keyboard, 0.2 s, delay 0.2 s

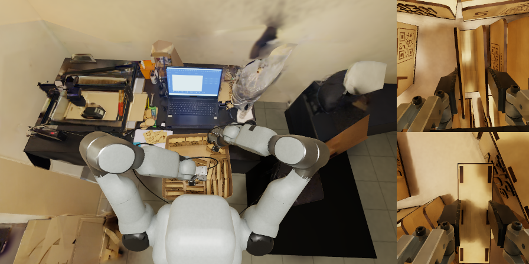R 111 1084 351, -18 98 9, 44 0 90, 29. L -4 1068 159, 11 99 0, -4 0 -100, 29. Camera 1158, 2 92 39, 100 -2 0

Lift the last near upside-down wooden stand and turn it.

R> r1 x8 L> a1 f1 z12
